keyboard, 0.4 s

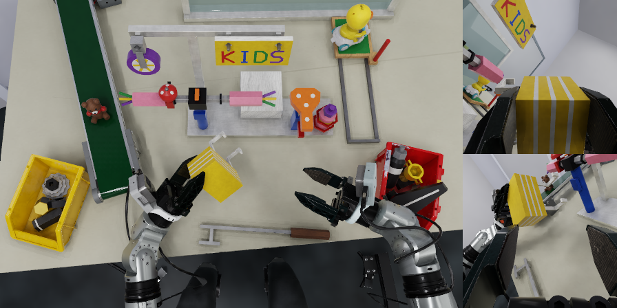R 133 671 143, -90 -5 43, 36 49 80, 59. L -60 654 165, 59 -53 62, 26 -59 -76, 46. Camera 821, 0 96 28, 100 0 0

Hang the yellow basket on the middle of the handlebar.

R> d73 r21 i6 e18 l15 L> d12 f10 w2 i6 q7 j23 x11
